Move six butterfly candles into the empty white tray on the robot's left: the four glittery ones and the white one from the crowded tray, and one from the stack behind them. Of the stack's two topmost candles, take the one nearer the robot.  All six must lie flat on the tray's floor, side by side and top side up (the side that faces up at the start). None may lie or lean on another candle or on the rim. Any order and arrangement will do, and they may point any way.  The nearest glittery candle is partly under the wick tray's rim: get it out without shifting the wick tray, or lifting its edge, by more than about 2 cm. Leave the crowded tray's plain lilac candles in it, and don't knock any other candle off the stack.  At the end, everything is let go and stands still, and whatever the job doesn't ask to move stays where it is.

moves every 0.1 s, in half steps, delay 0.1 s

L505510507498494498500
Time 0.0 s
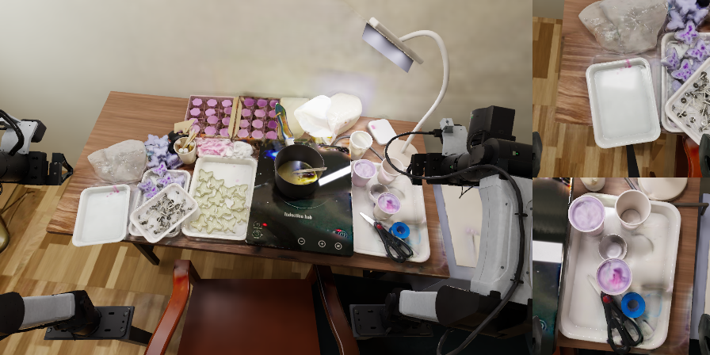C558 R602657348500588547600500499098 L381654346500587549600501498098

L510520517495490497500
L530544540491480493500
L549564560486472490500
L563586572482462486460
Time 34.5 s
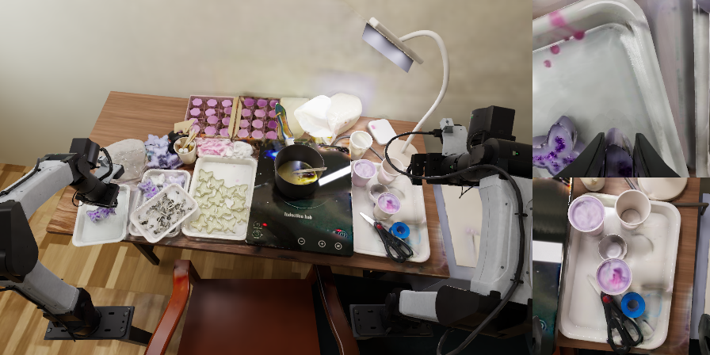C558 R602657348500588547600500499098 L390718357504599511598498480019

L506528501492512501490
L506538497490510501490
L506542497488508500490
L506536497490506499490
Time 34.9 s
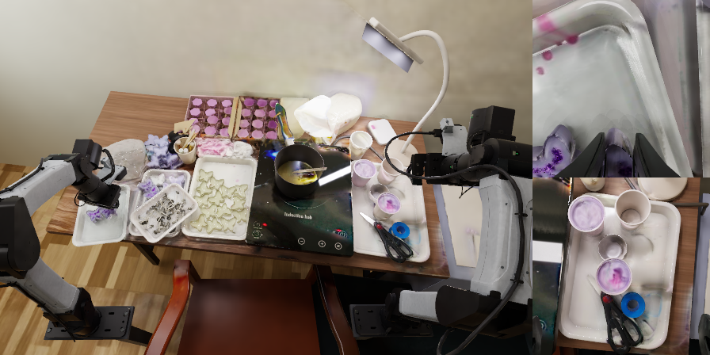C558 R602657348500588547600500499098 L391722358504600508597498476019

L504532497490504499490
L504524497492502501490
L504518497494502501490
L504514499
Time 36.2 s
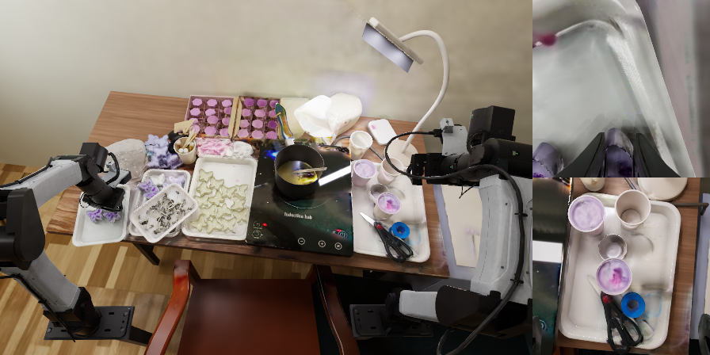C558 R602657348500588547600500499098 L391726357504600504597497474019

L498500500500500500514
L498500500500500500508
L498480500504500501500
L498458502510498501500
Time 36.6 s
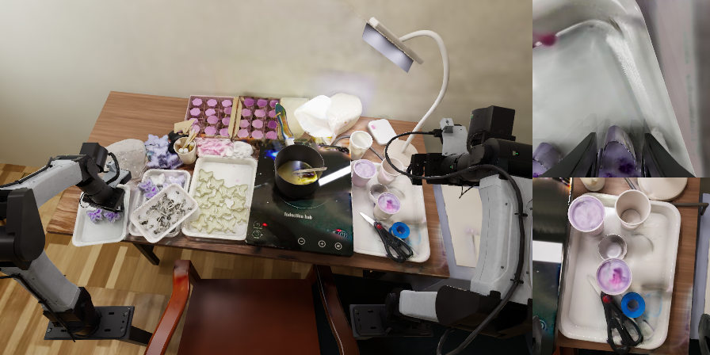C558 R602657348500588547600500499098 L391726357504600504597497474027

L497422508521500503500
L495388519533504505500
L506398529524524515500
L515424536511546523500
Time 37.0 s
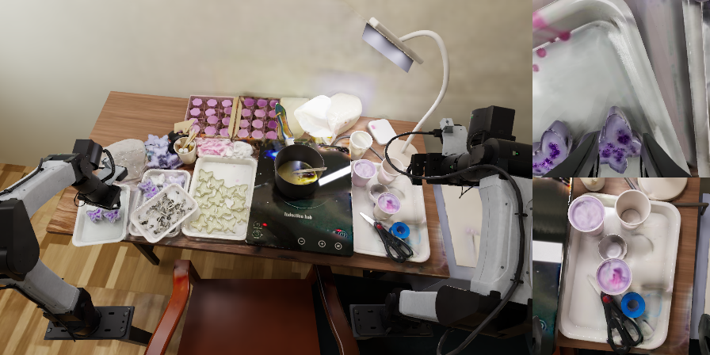C558 R602657348500588547600500499098 L392715357503599511596500471027

L523448545500562530509
L519462548497568535509
L517472548493570537505
L517470548493572537500
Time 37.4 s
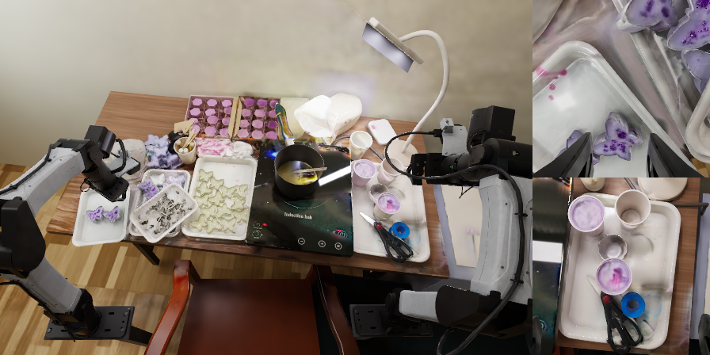C558 R602657348500588547600500499098 L399711362493600507580510440036

L517472550493572537500
L517472550493574537500
L515474550493572535500
L515474548493572535500
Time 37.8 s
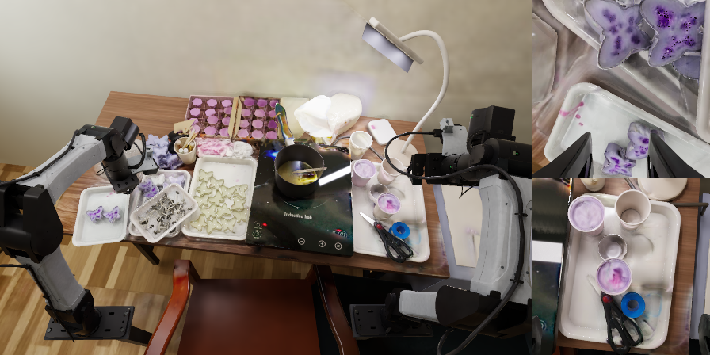C558 R602657348500588547600500499098 L404709368480598506549515414036

L514478544493566533500
L514480540494562531500
L511490537496548527500
L507496533497538523500
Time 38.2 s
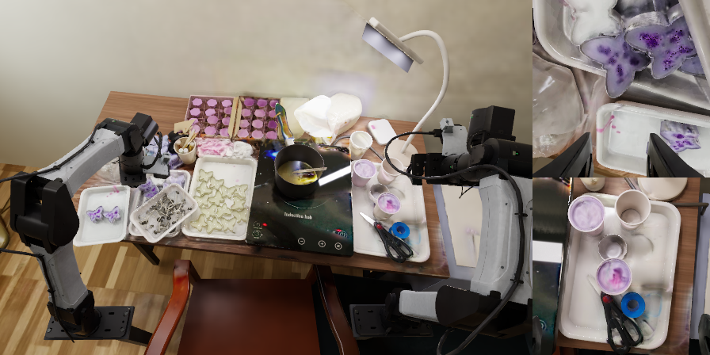C558 R602657348500588547600500499098 L409709373469595509516515402036

L503508520496522515500
L499516508495512509500
L497506506499506504500
L497500506
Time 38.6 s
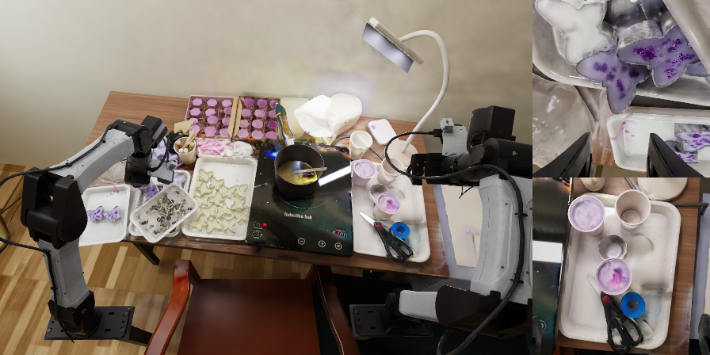C558 R602657348500588547600500499098 L410712373465593508506511401036

L497498505
L497498505
L496498503
L496498503
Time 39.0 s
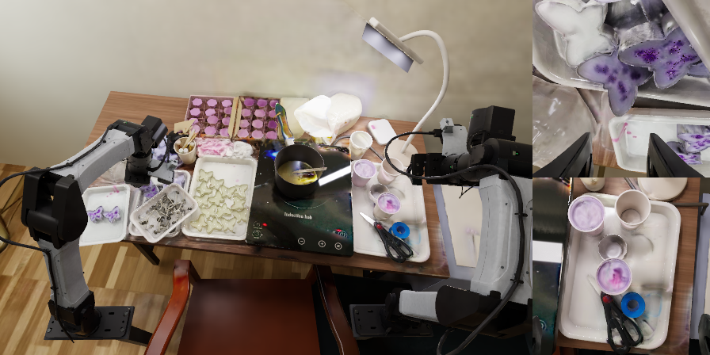C558 R602657348500588547600500499098 L410712374466593509505511401036

L496498503
L496498503
L496498503
L496498503
L496498503
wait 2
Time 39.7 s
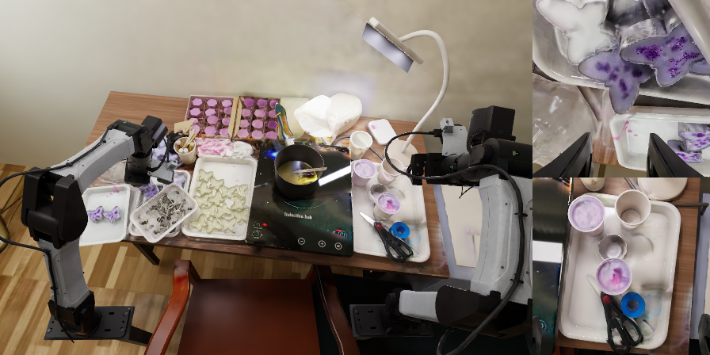C558 R602657348500588547600500499098 L409712374465593509505511401036

hold
L500504502
L502508502
L502520502496500503500
L502532500492500503500
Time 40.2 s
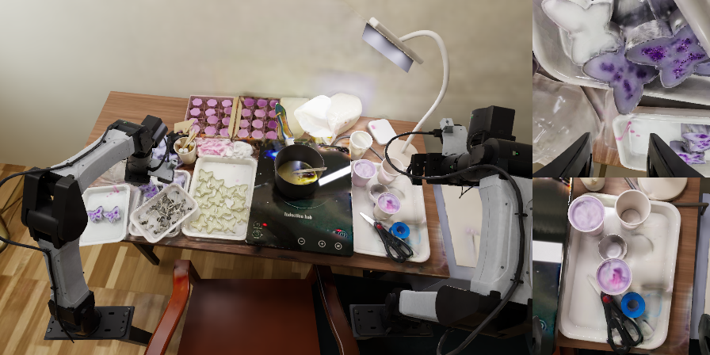C558 R602657348500588547600500499098 L409713375464593510505512401036

L496538499492496503500
L490532501494492503500
L490524501496492501500
L490522501496492501500
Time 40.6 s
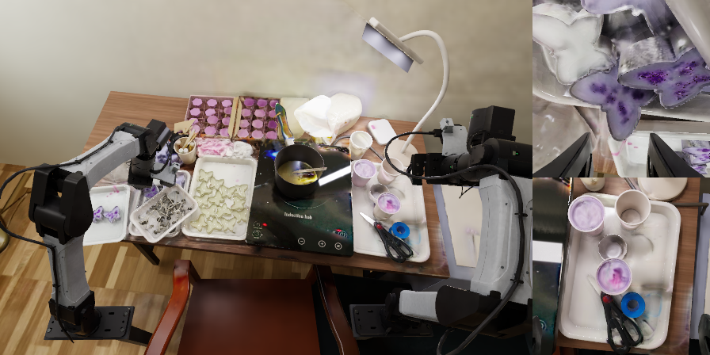C558 R602657348500588547600500499098 L409718374463593506505508400036

L498514500498496500500
L502510502500500500500
L502504502
hold
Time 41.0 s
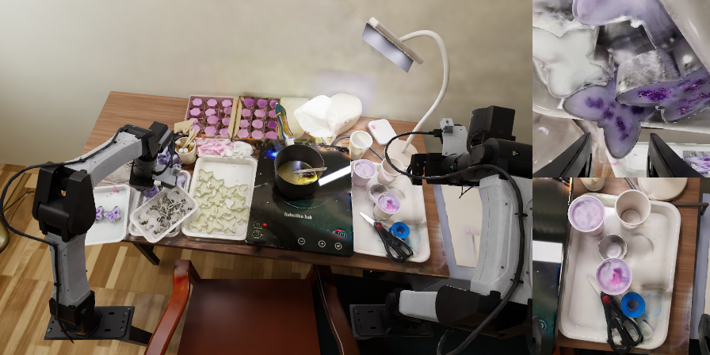C558 R602657348500588547600500499098 L409720375463593505505507400036

L497504496
L497504496
L495504497
L497504496
L497504496
L497504496
L497502496
L497504496
L497504496
L497502496
L495502497
L497504496498498500475
L497504496498498500475
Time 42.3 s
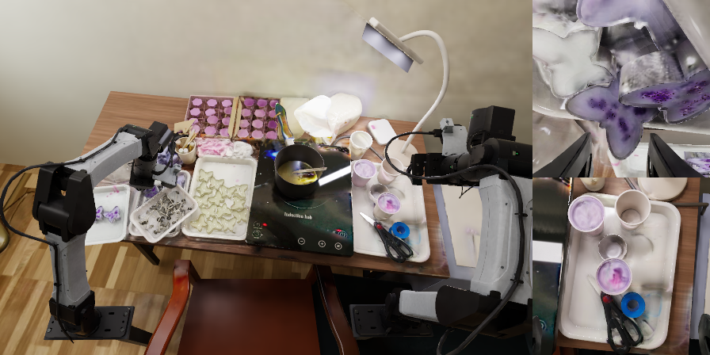C558 R602657348500588547600500499098 L409720375463593505505507400023

L497504496498498500489
L497504496498498500493
L497504496498498500493
L497502496498498500493
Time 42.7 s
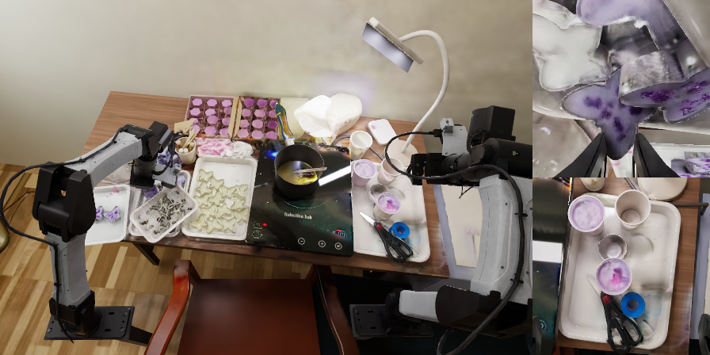C558 R602657348500588547600500499098 L409720375463593505505507400019

L490482503504498497490
L483462510510498497490
L482440513515500494490
L476418515521502493490
L469402506528494484490
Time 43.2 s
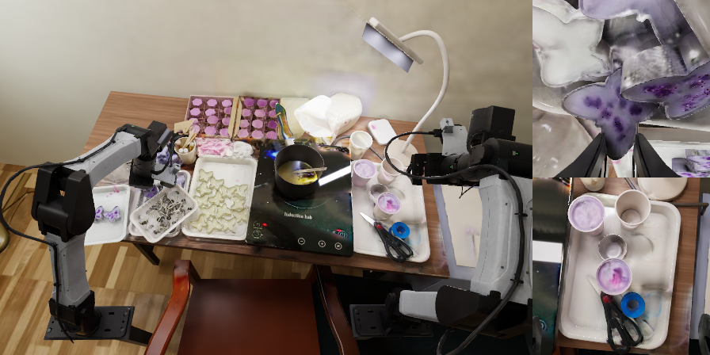C558 R602657348500588547600500499098 L408719375463593506505508400019

L463400493533486475490
L452430476531472461490
L448460463528462452490
L447486455524456444490
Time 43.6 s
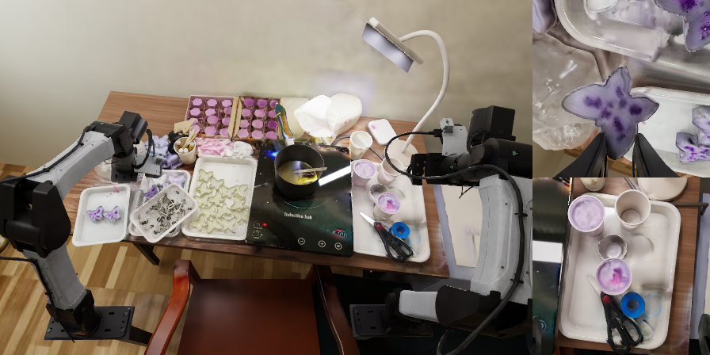C558 R602657348500588547600500499098 L399708374474595518520524405019

L453494452522454440490
L459494455522454438490
L464492459524456438490
L473492465524460442490
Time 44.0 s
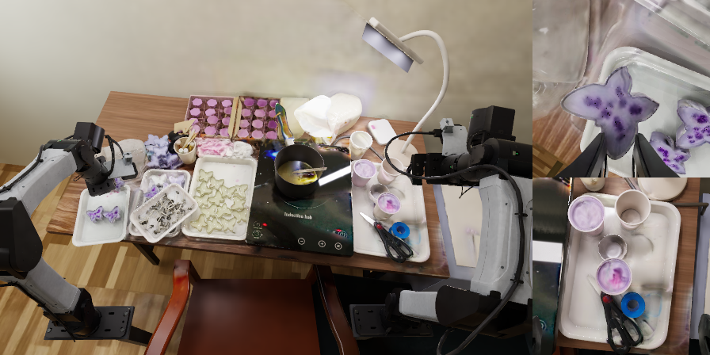C558 R602657348500588547600500499098 L387710366494597523550523417019

L481492468523464446490
L495498478518474455490
L504504485513482464490
L517514494507494475490
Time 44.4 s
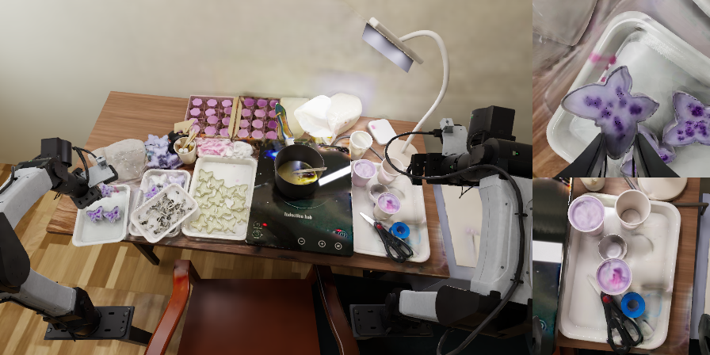C558 R602657348500588547600500499098 L381714361508595530568516429019

L526522498499500482490
L522512501500502488490
L514506502501502490490
L512496502503500492490
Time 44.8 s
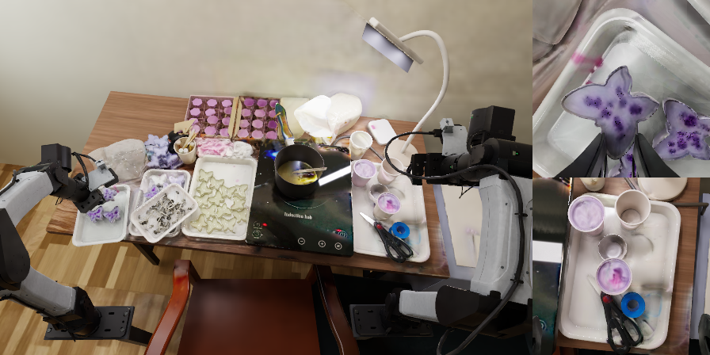C558 R602657348500588547600500499098 L383717360513595528569512429019

L511492505505500493490
L509492505503500494490
L508492503503500494490
L508492503503500494490
L508492503503500494490
L508492503503500494490
L509492505505500493490
L508492503505500493490
L508492503503500494490
L510492503503500494490
L510492503503502494490
L514496502501500492490
L519500503501498490490
L521510503497496490490
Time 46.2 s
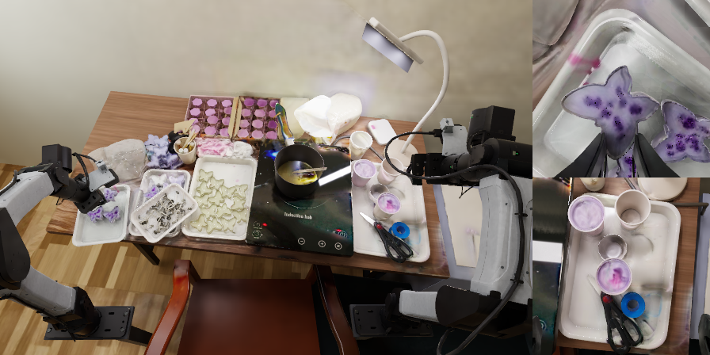C558 R602657348500588547600500499098 L383718360513595528570511429019

L521518503495496491490
L517522504495500491490
L513522506497502492490
L513514506499504494490
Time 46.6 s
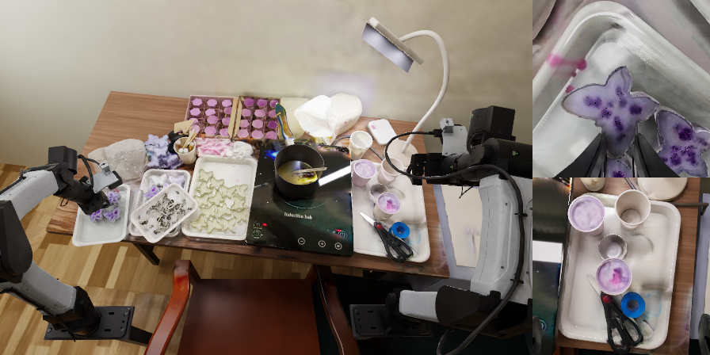C558 R602657348500588547600500499098 L384723360515596523571506430019

L513510506501504494490
L509504507501502494490
L505502505501500494490
L505500503
